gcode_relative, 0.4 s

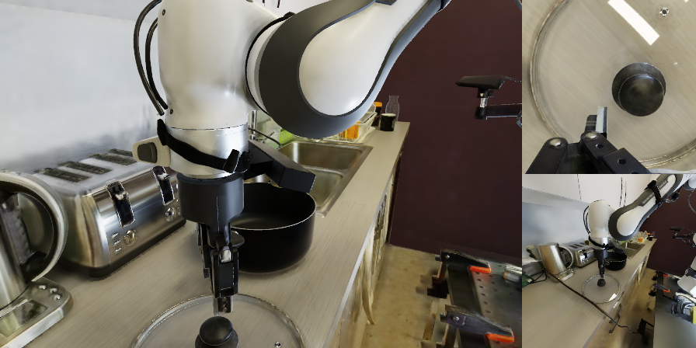R 519 347 115, 0 0 -100, -67 75 0, 68. Camera 327 646 396, 38 -87 -33, -92 -40 0

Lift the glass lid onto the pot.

G91 G1 X0.0 Y-0.4 Z-0.3 A0.0 B0.0 C0.0 S68.3
